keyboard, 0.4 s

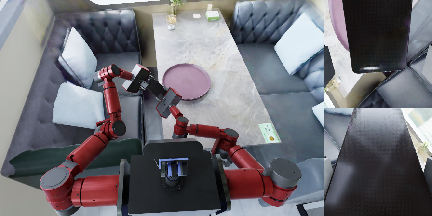R -17 880 695, -37 33 87, 57 -65 49, 74. L -104 838 746, 47 78 41, -60 62 -50, 78. Camera 1366, -1 83 56, 100 2 0

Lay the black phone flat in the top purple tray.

R> x41 L> r1
